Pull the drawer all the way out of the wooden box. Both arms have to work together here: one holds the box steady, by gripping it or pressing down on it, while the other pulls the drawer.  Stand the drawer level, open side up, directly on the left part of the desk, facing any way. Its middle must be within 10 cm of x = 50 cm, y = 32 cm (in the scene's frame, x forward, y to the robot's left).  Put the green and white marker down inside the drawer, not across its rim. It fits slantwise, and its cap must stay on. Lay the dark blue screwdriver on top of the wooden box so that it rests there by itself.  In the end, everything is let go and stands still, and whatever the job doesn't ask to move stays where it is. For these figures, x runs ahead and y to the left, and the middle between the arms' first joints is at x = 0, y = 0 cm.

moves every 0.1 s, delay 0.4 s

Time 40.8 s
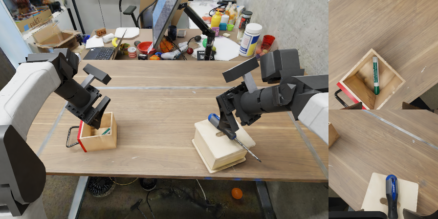C546 R545609342459573555579499561069 L438620353522593531578502438070

hold
hold
hold
hold
hold
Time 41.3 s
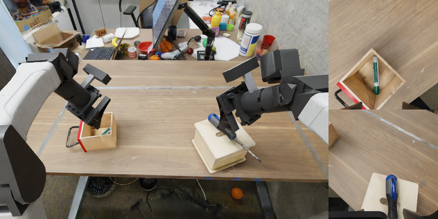C546 R545609342459573555579499561069 L438620353522593531578502438070

hold
hold
hold
hold
hold
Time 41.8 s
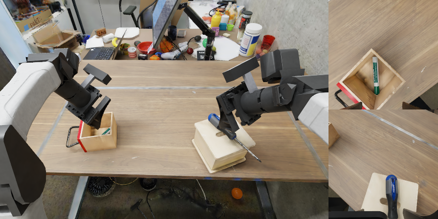C546 R545609342459573555579499561069 L438620353522593531578502437070

done
